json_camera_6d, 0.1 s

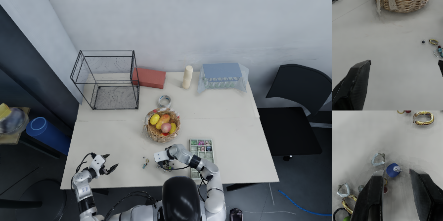R -34 293 1019, -56 54 63, -30 -84 46, 23. L -268 249 899, 58 -32 75, 74 59 -32, 63. Camera 1056, 1 -48 -88
{"right": {"position": [-0.034, 0.293, 1.019], "rotation": [-0.774, -0.069, -0.629, -0.298, -0.838, 0.458], "gripper": 0.023}, "left": {"position": [-0.268, 0.249, 0.899], "rotation": [0.342, -0.744, -0.575, 0.741, 0.589, -0.322], "gripper": 0.063}}

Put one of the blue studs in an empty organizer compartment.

{"right": {"position": [-0.033, 0.296, 1.023], "rotation": [-0.776, -0.076, -0.626, -0.294, -0.834, 0.466], "gripper": 0.023}, "left": {"position": [-0.268, 0.249, 0.899], "rotation": [0.343, -0.744, -0.574, 0.741, 0.590, -0.322], "gripper": 0.064}}
